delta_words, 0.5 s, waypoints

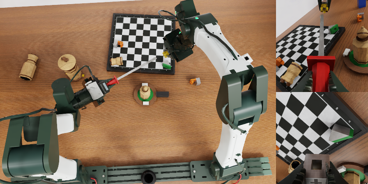R 105 782 430, -32 93 15, 52 31 -80, 24. L -111 787 309, 79 24 57, 49 31 -81, 20. Camera 895, -1 94 33, 100 1 0

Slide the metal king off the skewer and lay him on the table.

R right 9 up 20 near 40 tipaway 3 ccw 25 tipright 4 close 24 L right 0 tipaway 0 close 20
